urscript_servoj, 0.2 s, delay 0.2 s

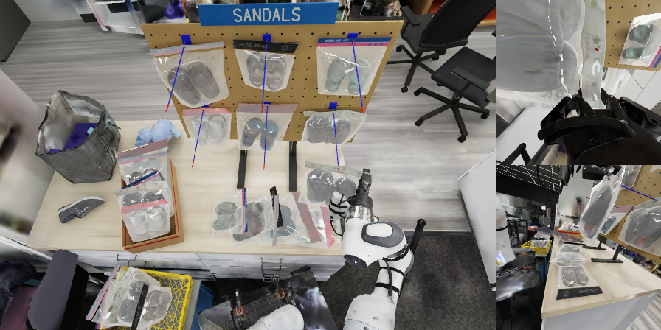R joints 10 -34 -65 -113 -154 188 -153, 349 -518 465, 76 -62 -20, 19 -9 98, 46. Camera 10 -1 1447, 48 -12 -87, -35 -94 -6
servoj([0.1829, -0.5903, -1.1399, -1.9808, -2.6912, 3.2861, -2.6624])
rq_move(120)

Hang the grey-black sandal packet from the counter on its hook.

servoj([0.4092, -0.5151, -1.3067, -1.8726, -2.6740, 3.2435, -2.6504])
rq_move(236)
